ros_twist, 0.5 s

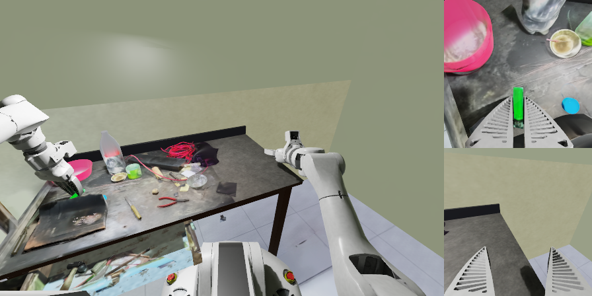R 515 -245 93, 91 -2 -42, -2 -100 1, 119. L 309 622 27, 22 4 -97, -8 -100 -6, 20. Base. Camera -239 23 527, 88 1 -48, 0 -100 -1

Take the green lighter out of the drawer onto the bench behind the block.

right_twist: {linear: {x: 0.000, y: 0.000, z: 0.000}, angular: {x: 0.00, y: 0.00, z: 0.00}}
right_gripper: {position: 0.119}
left_twist: {linear: {x: 0.002, y: -0.008, z: -0.008}, angular: {x: -0.01, y: 0.00, z: 0.00}}
left_gripper: {position: 0.013}
cmd_vel: {linear: {x: 0.000, y: 0.000}, angular: {z: 0.000}}
